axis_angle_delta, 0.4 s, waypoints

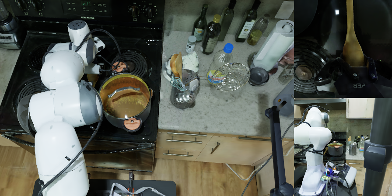R 702 90 1, -6 -1 -100, 9 100 -1, 62. Camera 16 -182 1098, 45 0 -89, 0 -100 0

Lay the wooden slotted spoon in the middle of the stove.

position: 0.1 0.1 -0.3; rotation: 0.97 -0.02 0.25 1.0; gripper: 2.2
